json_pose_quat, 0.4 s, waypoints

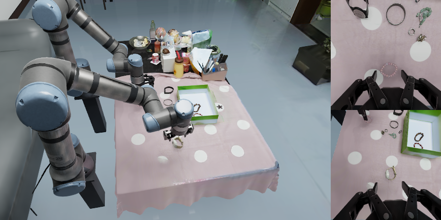R 502 -276 118, 1 28 -96, 99 11 4, 76. L 345 109 30, 0 0 -100, 2 -100 0, 78. Camera 337 -904 996, 12 68 -72, 99 -17 0
{"right": {"position": [0.502, -0.276, 0.118], "rotation": [0.091, -0.659, -0.739, -0.107], "gripper": 0.076}, "left": {"position": [0.345, 0.109, 0.030], "rotation": [0.000, 1.000, 0.008, 0.000], "gripper": 0.078}}

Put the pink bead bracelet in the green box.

{"left": {"position": [0.345, 0.108, 0.001], "rotation": [0.000, 1.000, 0.004, 0.000], "gripper": 0.077}}
